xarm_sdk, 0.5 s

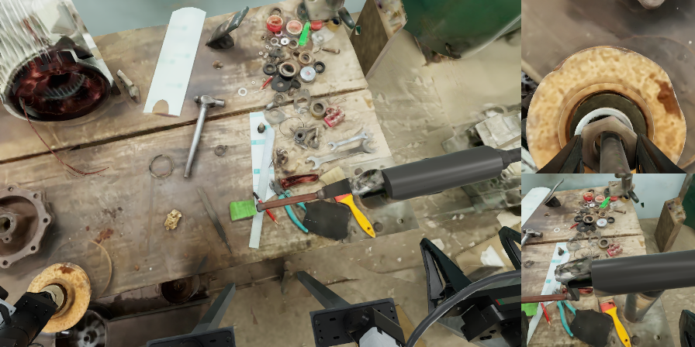R 189 -246 416, 83 0 -55, -2 -100 -3, 98. L 177 493 96, 31 32 -90, 72 -69 0, 36. Camera 235 -4 757, 22 -4 -97, -16 -99 0
right.set_servo_cartesian([188.7, -245.8, 416.0, -176.5, -56.4, -4.2])
right.set_gripper_position(849)
left.set_servo_cartesian([176.7, 493.4, 96.1, 180.0, -26.4, 46.5])
left.set_gripper_position(312)

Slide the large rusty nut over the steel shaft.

right.set_servo_cartesian([188.7, -245.7, 416.0, -176.5, -56.4, -4.2])
right.set_gripper_position(850)
left.set_servo_cartesian([175.5, 493.7, 94.8, 180.0, -26.1, 46.6])
left.set_gripper_position(509)
